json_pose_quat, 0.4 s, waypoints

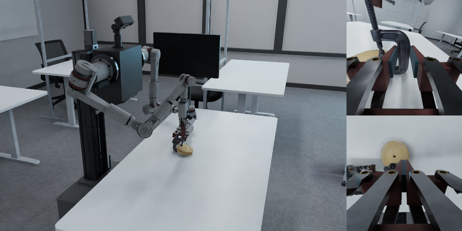R 413 -45 131, 1 0 -100, 1 -100 0, 0. L 354 -9 61, -2 -99 -12, -98 0 19, 21. Camera 954 -1671 865, -33 88 -34, 94 35 0
{"right": {"position": [0.413, -0.045, 0.131], "rotation": [0.002, 1.000, 0.004, 0.007], "gripper": 0.000}, "left": {"position": [0.354, -0.009, 0.061], "rotation": [0.518, 0.569, -0.483, 0.418], "gripper": 0.021}}

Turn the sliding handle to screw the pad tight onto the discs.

{"right": {"position": [0.411, -0.046, 0.132], "rotation": [0.004, 1.000, 0.002, 0.005]}, "left": {"position": [0.354, -0.008, 0.058], "rotation": [0.512, 0.579, -0.488, 0.405], "gripper": 0.000}}
